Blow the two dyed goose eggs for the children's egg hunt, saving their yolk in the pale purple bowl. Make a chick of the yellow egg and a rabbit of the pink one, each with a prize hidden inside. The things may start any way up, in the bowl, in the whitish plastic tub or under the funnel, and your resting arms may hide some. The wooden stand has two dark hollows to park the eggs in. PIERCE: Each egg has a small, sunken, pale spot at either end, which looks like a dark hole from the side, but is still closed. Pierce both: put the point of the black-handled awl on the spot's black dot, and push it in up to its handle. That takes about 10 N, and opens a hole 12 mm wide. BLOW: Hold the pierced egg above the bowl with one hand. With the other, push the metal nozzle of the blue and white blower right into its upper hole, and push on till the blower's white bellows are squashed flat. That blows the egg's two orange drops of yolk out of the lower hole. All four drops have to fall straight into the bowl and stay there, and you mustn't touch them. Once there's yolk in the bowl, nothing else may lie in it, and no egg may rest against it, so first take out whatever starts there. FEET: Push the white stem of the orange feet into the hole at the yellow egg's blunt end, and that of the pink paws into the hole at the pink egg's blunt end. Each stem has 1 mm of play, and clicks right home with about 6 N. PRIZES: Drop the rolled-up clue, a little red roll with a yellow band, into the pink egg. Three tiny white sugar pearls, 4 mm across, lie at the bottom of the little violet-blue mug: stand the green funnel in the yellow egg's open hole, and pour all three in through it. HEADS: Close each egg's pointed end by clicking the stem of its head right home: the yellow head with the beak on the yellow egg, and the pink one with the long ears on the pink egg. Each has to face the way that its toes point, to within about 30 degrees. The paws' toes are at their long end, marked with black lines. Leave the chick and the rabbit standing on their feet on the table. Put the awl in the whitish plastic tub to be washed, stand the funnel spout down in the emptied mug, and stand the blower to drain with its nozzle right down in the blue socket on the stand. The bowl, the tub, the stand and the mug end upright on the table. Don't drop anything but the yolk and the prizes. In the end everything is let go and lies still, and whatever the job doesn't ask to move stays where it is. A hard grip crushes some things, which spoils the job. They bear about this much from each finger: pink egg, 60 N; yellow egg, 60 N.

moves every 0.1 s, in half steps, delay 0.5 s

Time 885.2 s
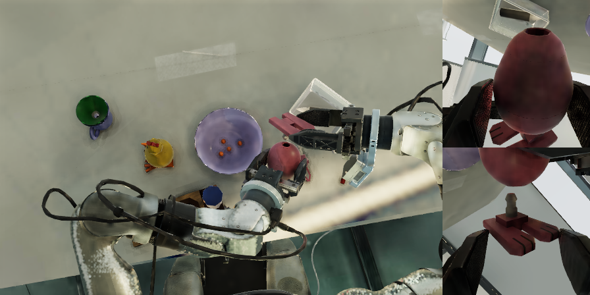C578 R526656293406532514467432434060e583639246 L525670286546551573411529536054e461635258

R498490498
R500490498
R498490498
R500490500
R500490500
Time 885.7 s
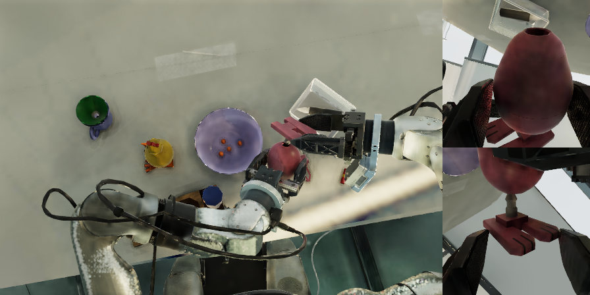C578 R527656292406532514467433434060e583638245 L525671286546551573411529536054e461636258

R500490500
R500490500
R500490500
R500490500
R500490500
R500490500
R500490500
R500492500
R500492502
R500492502
R500492502
R498492500
R498492500
R498492502
R500492502
R500492500
R498494500
R498494500
R498496498
R499498496
R497502493
R497502493
R498508490
R500512488500500500490
R500514486498498498490
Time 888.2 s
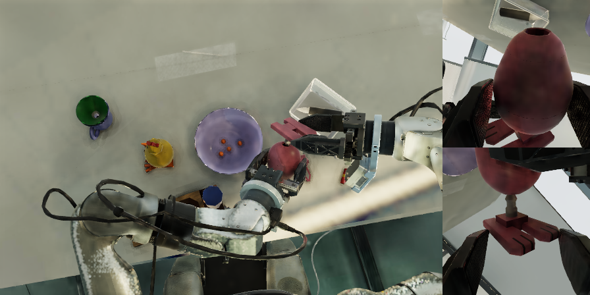C578 R527656292406532514467432434060e584638244 L525670286546551573411529536054e461636258

R500516488496498497490
R500520484493498495490 L499490506504498499490
R500524484493498495490 L500484512507498497490
R500524484491498495490 L502478514507496493490
R500522486491498495490 L502478514507496493490
